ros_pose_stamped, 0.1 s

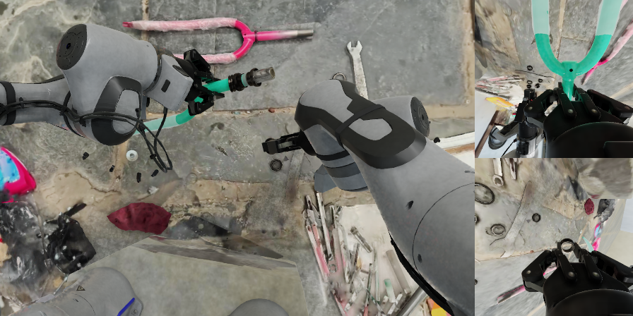R 408 -143 166, -15 64 -75, -38 67 64, 37. L 507 1 220, 12 -47 -87, 97 25 0, 26. Camera 325 -149 993, 5 10 -99, 17 -98 -9
right_pose: {position: {x: 0.4083, y: -0.1425, z: 0.1660}, orientation: {x: 0.206, y: -0.914, z: -0.350, w: 0.003}}
right_gripper: {position: 0.0366}
left_pose: {position: {x: 0.5065, y: 0.0011, z: 0.2200}, orientation: {x: 0.592, y: 0.766, z: -0.154, w: 0.198}}
left_gripper: {position: 0.0265}

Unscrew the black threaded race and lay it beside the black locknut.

right_pose: {position: {x: 0.3853, y: -0.1233, z: 0.1318}, orientation: {x: 0.150, y: -0.940, z: -0.305, w: 0.028}}
right_gripper: {position: 0.0002}
left_gripper: {position: 0.0000}
